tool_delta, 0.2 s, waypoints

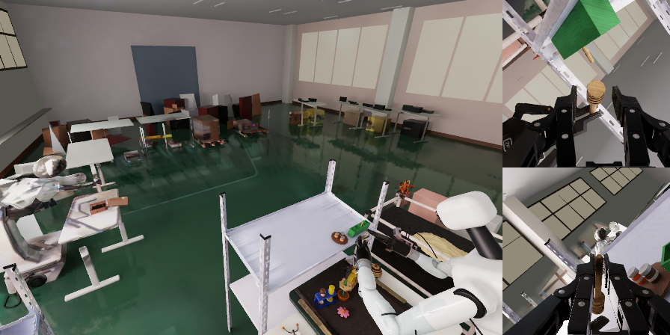R 749 1011 1230, -84 -28 46, 13 72 68, 8. L 697 1045 1193, 35 10 93, -68 -65 33, 36. Camera 1421, 0 42 91, 100 0 0

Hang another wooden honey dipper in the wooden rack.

R500500500500500500492 L499501502500500501464
